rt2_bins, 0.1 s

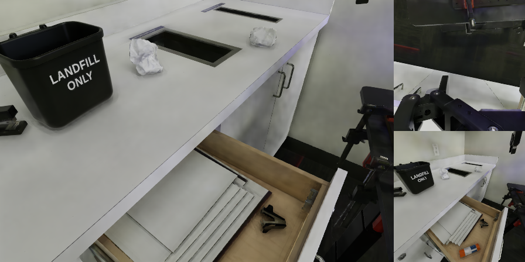R 313 -129 209, -22 1 -98, 8 100 -1, 87. Camera 433 543 349, 27 -71 -66, -94 -35 -1

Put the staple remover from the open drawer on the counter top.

0 133 146 119 128 128 132 1
